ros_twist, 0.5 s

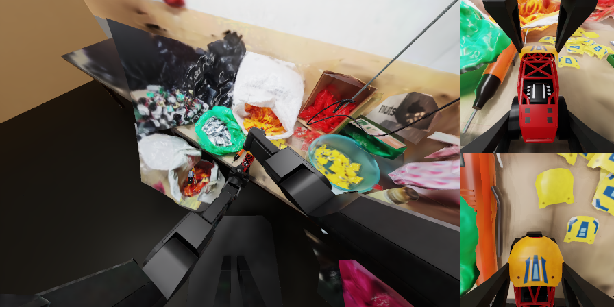R 587 -100 49, 4 -2 -100, -48 -88 0, 52. L 497 -50 25, 83 -45 -34, -48 -88 0, 54. Base. Camera 216 23 681, 50 0 -87, 0 -100 0

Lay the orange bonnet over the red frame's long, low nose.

right_twist: {linear: {x: -0.001, y: 0.003, z: 0.000}, angular: {x: 0.00, y: 0.00, z: 0.00}}
right_gripper: {position: 0.069}
left_twist: {linear: {x: 0.000, y: 0.000, z: 0.000}, angular: {x: 0.00, y: 0.00, z: 0.00}}
left_gripper: {position: 0.045}
cmd_vel: {linear: {x: 0.000, y: 0.000}, angular: {z: 0.000}}
